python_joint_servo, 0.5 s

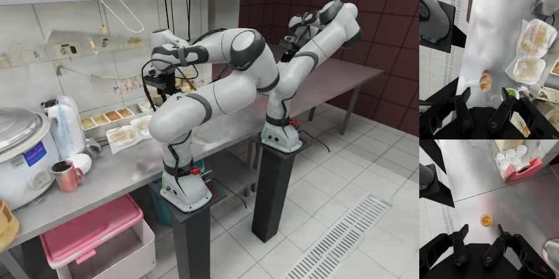R joints 45 -43 -95 -115 -26 106 -108, 299 -725 723, 12 33 -94, 94 -34 0, 77. L joints 37 -63 -58 -156 -56 104 -89, 314 142 722, 4 -7 -100, 96 27 2, 81. Camera -692 685 1264, 66 -51 -55, -62 -79 0
right.servo_j([0.785, -0.754, -1.651, -2.007, -0.453, 1.850, -1.888])
right.gripper.move(0.077)
left.servo_j([0.643, -1.097, -1.015, -2.723, -0.975, 1.814, -1.558])
left.gripper.move(0.081)

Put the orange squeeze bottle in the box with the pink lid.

left.servo_j([0.643, -1.080, -1.051, -2.669, -0.975, 1.789, -1.607])
left.gripper.move(0.080)
